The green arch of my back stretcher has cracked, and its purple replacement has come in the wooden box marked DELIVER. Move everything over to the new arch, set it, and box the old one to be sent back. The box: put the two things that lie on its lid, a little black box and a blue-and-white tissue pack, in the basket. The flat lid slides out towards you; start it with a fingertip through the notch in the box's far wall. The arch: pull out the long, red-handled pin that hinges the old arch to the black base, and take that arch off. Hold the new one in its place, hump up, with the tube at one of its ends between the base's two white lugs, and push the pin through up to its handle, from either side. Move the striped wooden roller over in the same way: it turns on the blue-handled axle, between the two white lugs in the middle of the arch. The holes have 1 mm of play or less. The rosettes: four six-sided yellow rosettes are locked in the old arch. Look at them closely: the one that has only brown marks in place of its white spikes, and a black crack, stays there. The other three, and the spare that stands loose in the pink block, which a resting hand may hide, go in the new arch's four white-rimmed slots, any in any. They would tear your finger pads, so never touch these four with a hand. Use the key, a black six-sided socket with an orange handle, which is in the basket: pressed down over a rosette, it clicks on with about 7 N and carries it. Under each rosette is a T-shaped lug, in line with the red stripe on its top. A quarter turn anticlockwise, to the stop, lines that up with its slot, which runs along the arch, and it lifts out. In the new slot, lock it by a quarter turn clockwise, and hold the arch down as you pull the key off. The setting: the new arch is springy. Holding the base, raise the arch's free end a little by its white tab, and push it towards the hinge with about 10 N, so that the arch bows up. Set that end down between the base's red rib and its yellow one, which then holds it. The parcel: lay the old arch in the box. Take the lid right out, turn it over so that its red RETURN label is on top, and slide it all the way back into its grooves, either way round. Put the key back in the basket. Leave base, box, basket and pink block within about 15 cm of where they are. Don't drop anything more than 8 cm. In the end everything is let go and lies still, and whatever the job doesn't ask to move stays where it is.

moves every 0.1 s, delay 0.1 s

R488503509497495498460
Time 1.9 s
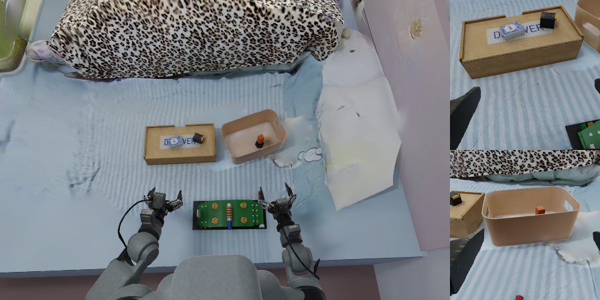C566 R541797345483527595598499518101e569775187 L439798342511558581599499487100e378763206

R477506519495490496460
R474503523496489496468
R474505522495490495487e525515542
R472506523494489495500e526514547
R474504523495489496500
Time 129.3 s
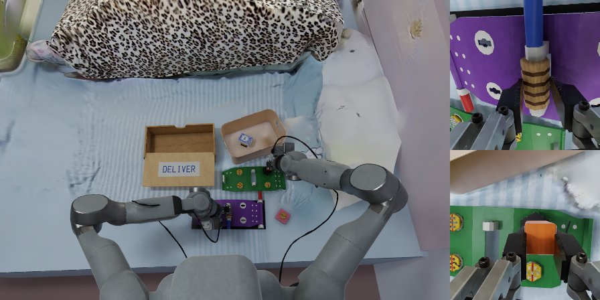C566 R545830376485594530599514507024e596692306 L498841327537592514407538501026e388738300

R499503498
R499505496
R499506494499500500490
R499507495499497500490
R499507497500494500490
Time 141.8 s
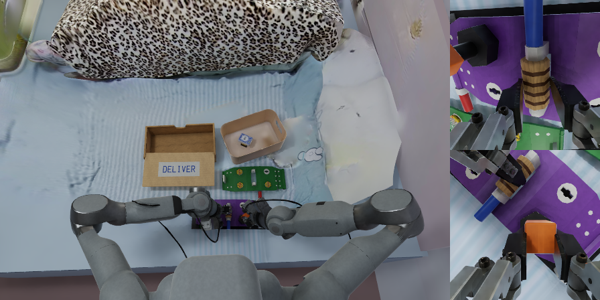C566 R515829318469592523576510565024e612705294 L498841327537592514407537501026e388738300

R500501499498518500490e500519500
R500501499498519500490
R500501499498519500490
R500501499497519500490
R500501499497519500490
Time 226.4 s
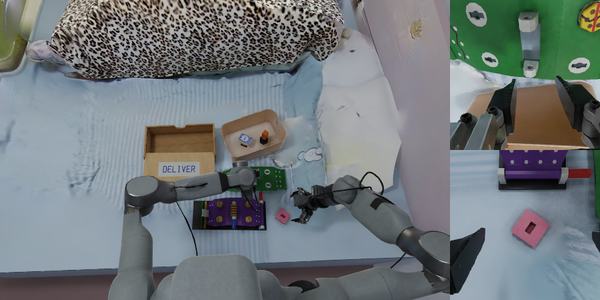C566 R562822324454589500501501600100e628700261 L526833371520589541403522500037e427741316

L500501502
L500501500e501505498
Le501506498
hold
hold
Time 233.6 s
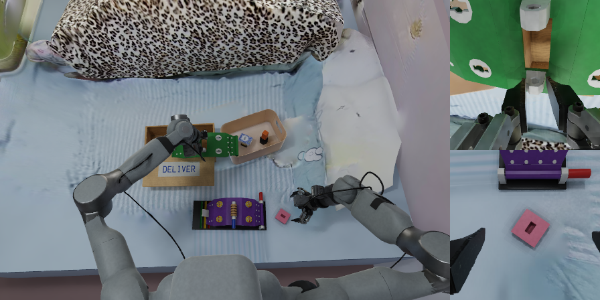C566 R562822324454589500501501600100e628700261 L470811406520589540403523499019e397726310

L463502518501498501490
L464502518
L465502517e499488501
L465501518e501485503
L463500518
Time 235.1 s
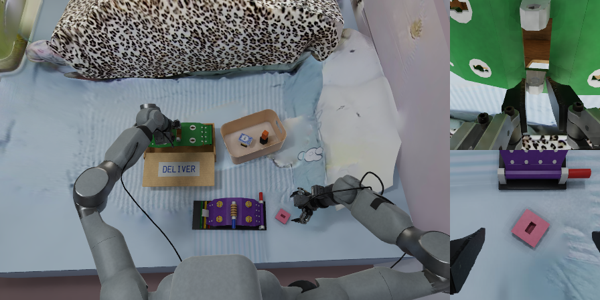C566 R562822324454589500501501600100e628700261 L441818422520589541403523498019e398718312

L495505501
L498506501
L499506500
L499504500e504496503
L499502500e504495502
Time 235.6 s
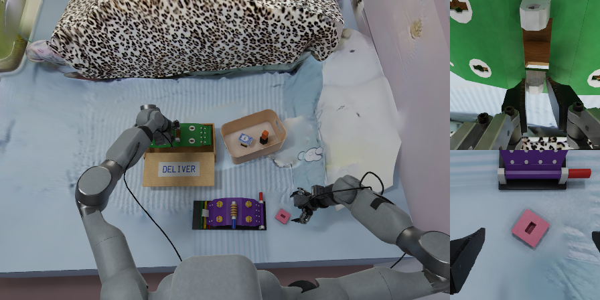C566 R562822324454589500501501600100e628700261 L440820422520589541403523497019e399717312

L498500501
hold
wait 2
L499502501
L499504501
L499505500
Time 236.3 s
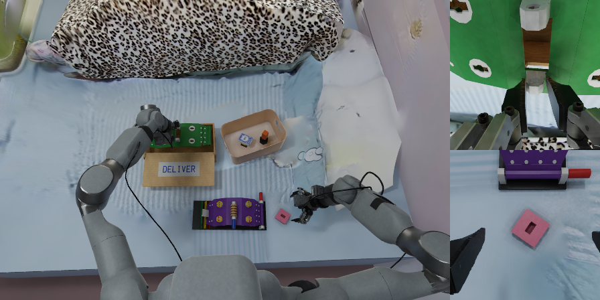C566 R562822324454589500501501600100e628700261 L440820423519589541403522498019e400716313

L499506499499499501490e506496503
L499509500e508496504
L499510501
L497512500
L498514499
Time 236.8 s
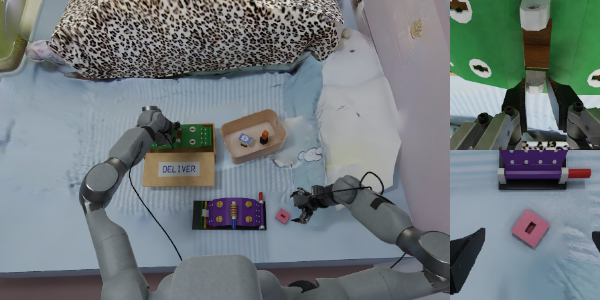C566 R562822324454589500501501600100e628700261 L440823423518589541402522497019e403716314

L499514499
L498514500
L498513500e508502503
L498513500e508501504
L497518500
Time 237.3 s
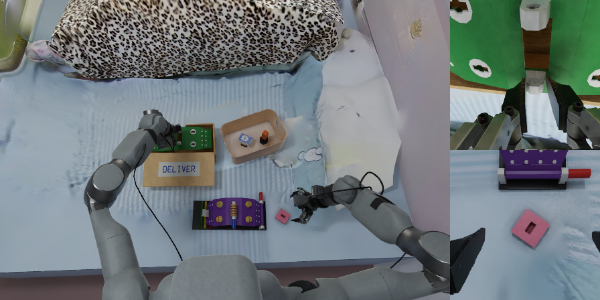C566 R562822324454589500501501600100e628700261 L440830422519589541402522497019e405719315

L497521500
L498519498
L498515499
L498512501
L498513500
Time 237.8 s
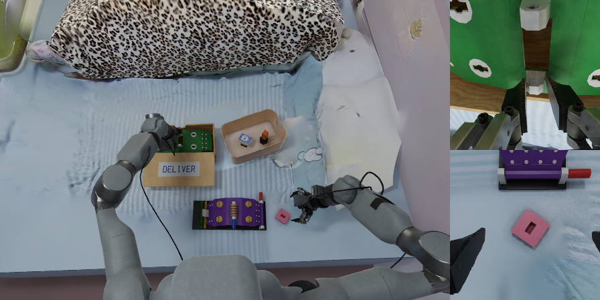C566 R562822324454589500501501600100e628700261 L440838422518589541402522497019e409723316

L499511500
L498509500
L498507499
L498507499
L499508500e507501502
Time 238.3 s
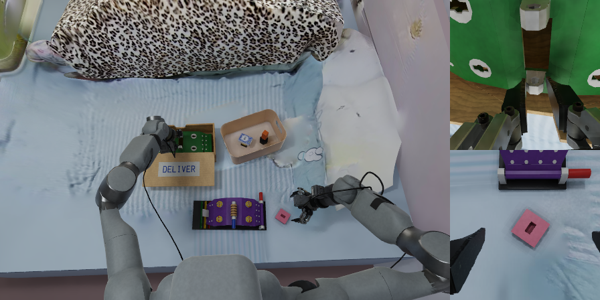C566 R562822324454589500501501600100e628700261 L439842422518589541402522496019e411726316

L499508500e507501502
L497504500500501501519
L497501500500500501519
L498501500500500501516
L499502499500500500505
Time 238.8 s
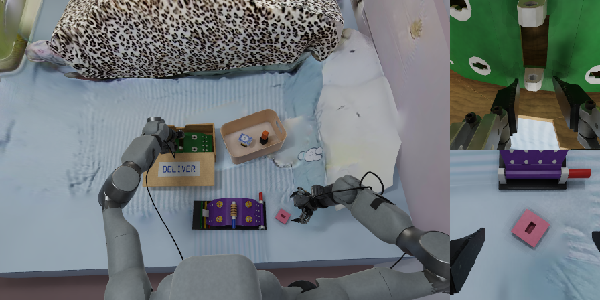C566 R562822324454589500501501600100e628700261 L439843423518589541402521497036e413727317

L500502499
L499503498
L499503498
L499503498
L499503498
L499503498
L499502498
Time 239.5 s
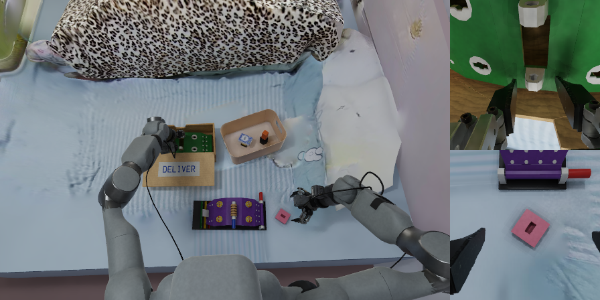C566 R562822324454589500501501600100e628700261 L440843423518589541402522497037e411725316

L499501499
L499501499
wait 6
L499477500
L499454500
L503443498503499498500
L508449491504499496500
L510473473505497494500
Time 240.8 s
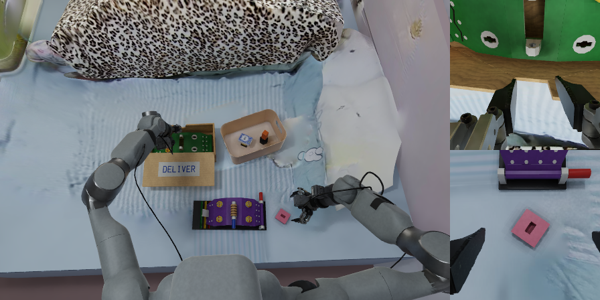C566 R562822324454589500501501600100e628700261 L437826421518588544403522495037e401714313

L510487466508495492500
L511498460506496492500
L511498462506497492500
L510496463508496491500
L508498461508495491500
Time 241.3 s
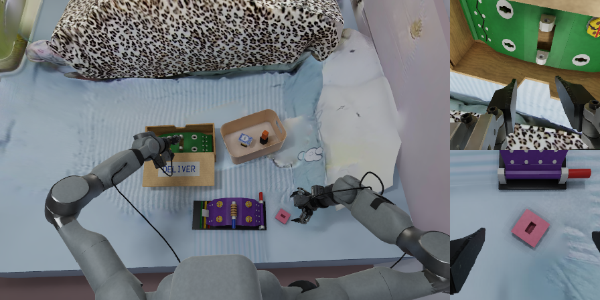C566 R562822324454589500501501600100e628700261 L438821406523577559407536489037e381709300

L510500459507495491500
L510500458507495491500
L508501459507495492500
L508502459507495492500
L508501459507495491500
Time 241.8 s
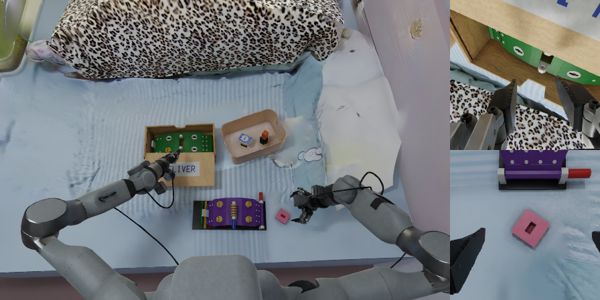C566 R562822324454589500501501600100e628700261 L439819388526563573415551486037e369713286

L507501459507495492500
L506501460507495492500
L507501459507495491500e487522472
L504502460507494492500e489524471
L505501461507494491500
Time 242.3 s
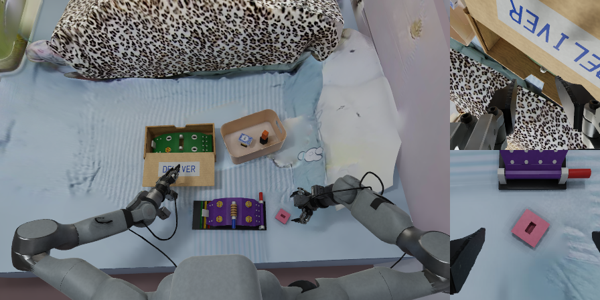C566 R562822324454589500501501600100e628700261 L440819370525548584424564486037e362722271

L507500461508494490500
L504501465507494492500
L499505468507491489500e500558426
L497506472508489486500
L495511479508488483500e521562424
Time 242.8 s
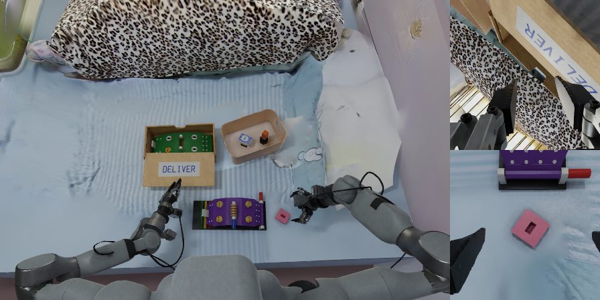C566 R562822324454589500501501600100e628700261 L443818356525533591435576490037e360740251

L491517484507486481500e528558432
L487521489506486482500e532549447
L489521493505488484500
L493516497506489484500
L495516497506489484500e539536469
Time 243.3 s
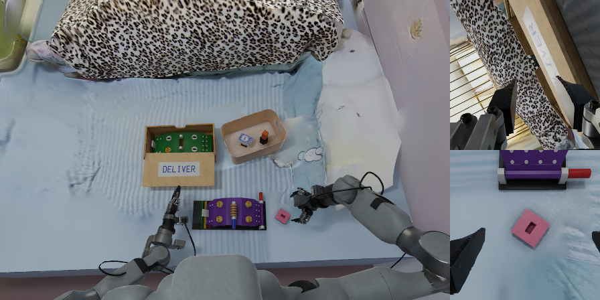C566 R562822324454589500501501600100e628700261 L442825350513513598468594492037e374765225

L496511498503494492500e530524473
L493511498502494493500
L493507500504493490500
L498510498503493490500e534520479
L497507499502496495500e527514481
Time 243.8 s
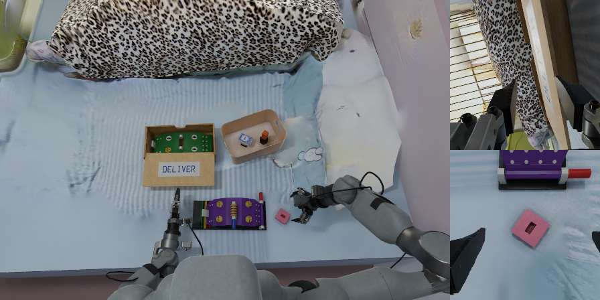C566 R562822324454589500501501600100e628700261 L442830349504505600486599495037e388776215

L494506499502496495500
L494506499503495493500
L498508498503494492500e531514487
L498509499503495493500e532513487
L495506499501496496500
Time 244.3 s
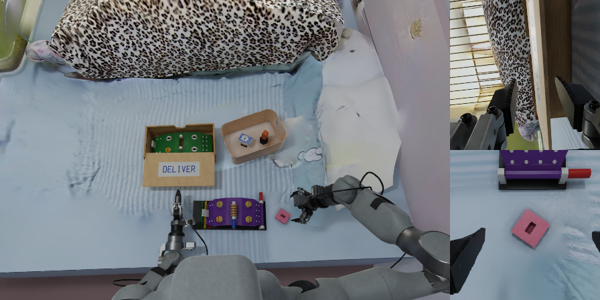C566 R562822324454589500501501600100e628700261 L442833348497500600498600500037e400782209

L494503500
L497499501
L498499501
L498499501
L498499501
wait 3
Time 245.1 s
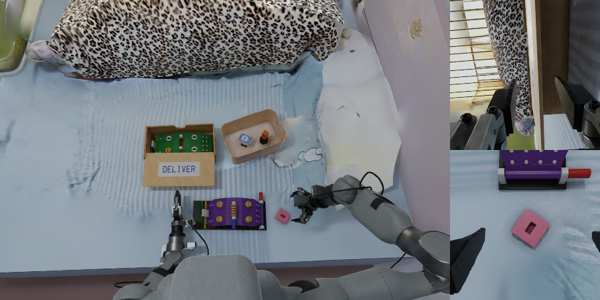C566 R562822324454589500501501600100e628700261 L441834348496500600499600500037e403783208

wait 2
L500499509
L500500518
L500499514
L499501512
L499503513e511506503
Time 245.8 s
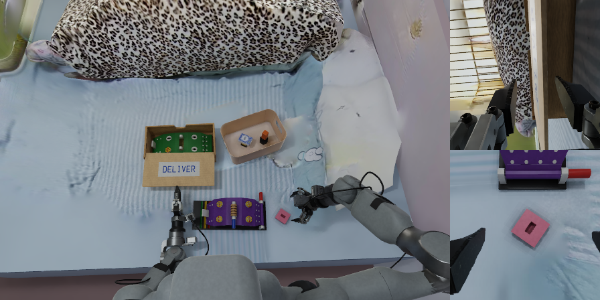C566 R562822324454589500501501600100e628700261 L441833353495500600499600500037e404785211

L500501515e512506503
L498501508
L498501506
L500501507
L500500508
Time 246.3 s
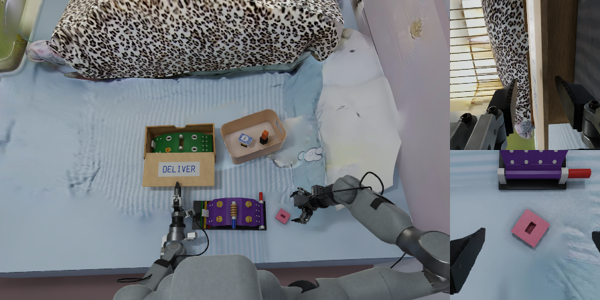C566 R562822324454589500501501600100e628700261 L441833359495500600499600500037e408787213

L500500508e508503501
L500501508e508504501
L498502507
L499502504500501500463
L500501501500501500463
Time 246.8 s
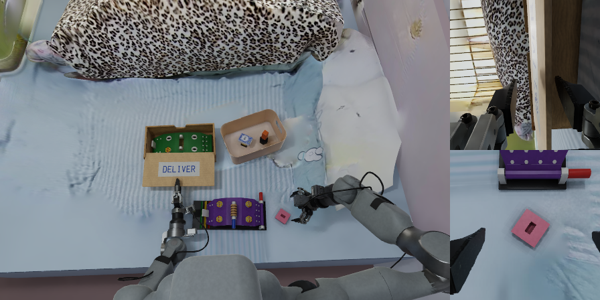C566 R562822324454589500501501600100e628700261 L441833362496500600499600500026e410788214

L499501500500500500474
L499500500500500500494
L499500500500500500495
L499500500500500500495
L499500500500500500495
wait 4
L499500498
L500500496
L500500489
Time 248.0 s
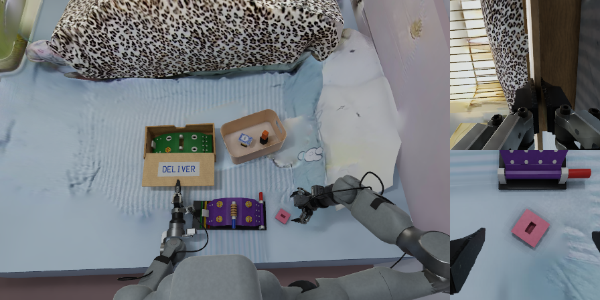C566 R562822324454589500501501600100e628700261 L441834362496500600500600500005e409788214

L501500484
L501500484
L501500491
L501499492
L502499492e506499490
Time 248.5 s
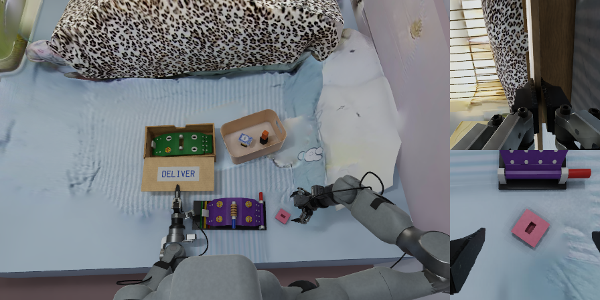C566 R562822324454589500501501600100e628700261 L440834356496500600500600500005e409786209

L502500491e507499490
L502501492
L502500492
L503498493
L503499495
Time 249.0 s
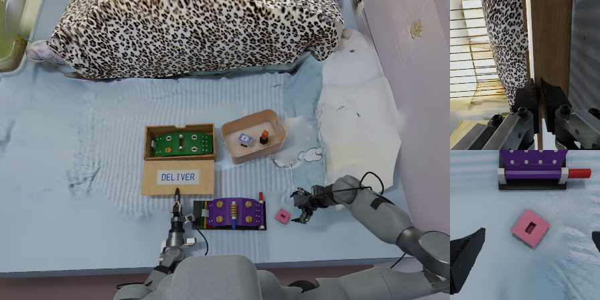C566 R562822324454589500501501600100e628700261 L440834352496501600500600499005e410785206

L502499497
L502499499
L502499500
L502498500
L502499500
hold
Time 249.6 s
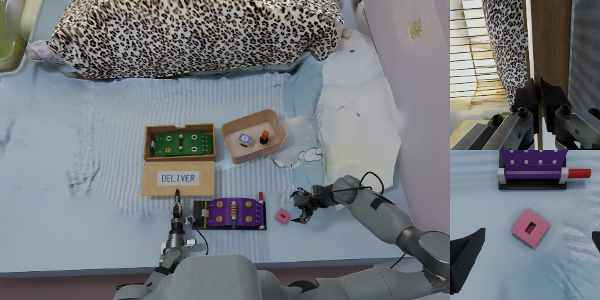C566 R562822324454589500501501600100e628700261 L441834351496501600500600499005e410785205

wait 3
L502485499500500494495
L503470498500499487495
L503460499502498485495
L503460499502499485495
L503461498501499485495
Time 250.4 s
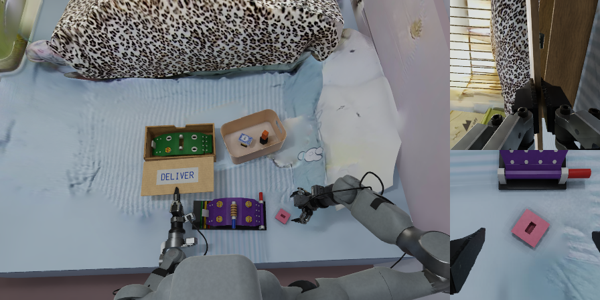C566 R562822324454589500501501600100e628700261 L441823351494501600516599500005e409783201

L503460498501498485495
L503460499501498485495
L503460499501499485495
L502474499503499475495
L502489499504499465495
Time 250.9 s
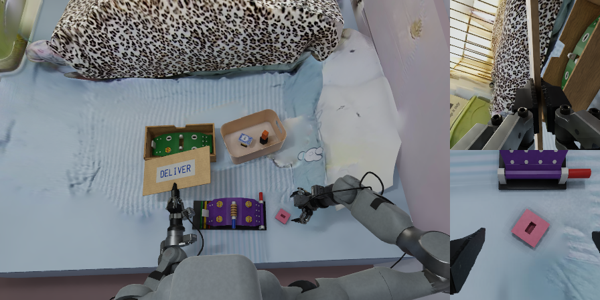C566 R562822324454589500501501600100e628700261 L443804350492502600550586502005e411780194

L499499499503499463495e509501496
L498500500504499463495e503501499
L500499500504499463495
L500500500503499463495
L500500500504499463495e502501500
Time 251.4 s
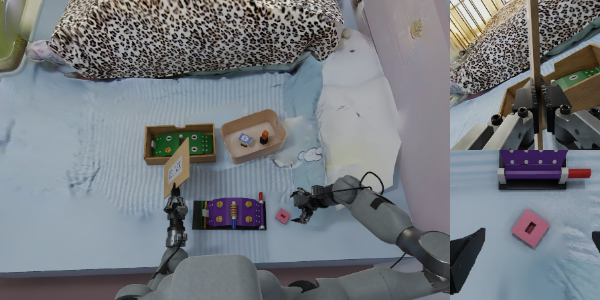C566 R562822324454589500501501600100e628700261 L444804350492502600592539506005e416781192

L499499500504499463495e495501503
L502500500503500464495
L503499500504500464495
L502497500504499463495
L500499500504499463495e492500505
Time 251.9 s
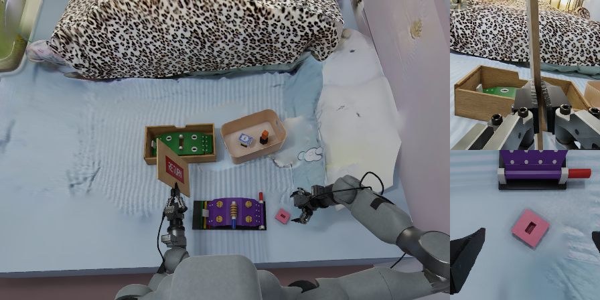C566 R562822324454589500501501600100e628700261 L444804350492503600595470509005e417781192

L501498500504499463495e490500505
L504498501504500464495
L504497500505500463495
L502496500505499463495
L500510500503500473495
